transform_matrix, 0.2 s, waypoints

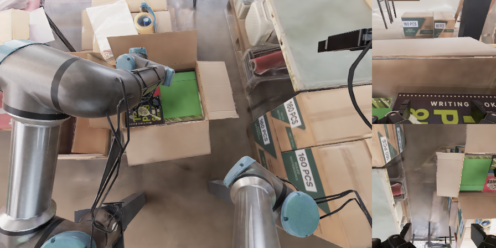R 377 -367 837, 48 2 -88, 0 100 2, 87. L 450 114 257, -79 2 -62, 2 100 0, 88. Camera 162 30 1156, 24 -11 -96, -15 -99 8
right matrix: -0.876 -0.005 0.482 0.377 0.005 1.000 0.018 -0.367 -0.482 0.018 -0.876 0.837; gripper: 0.087
left matrix: -0.618 0.025 -0.786 0.450 0.018 1.000 0.017 0.114 0.786 -0.004 -0.618 0.257; gripper: 0.088

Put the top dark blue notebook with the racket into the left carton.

left matrix: -0.608 0.025 -0.794 0.447 0.016 1.000 0.018 0.114 0.794 -0.002 -0.608 0.256
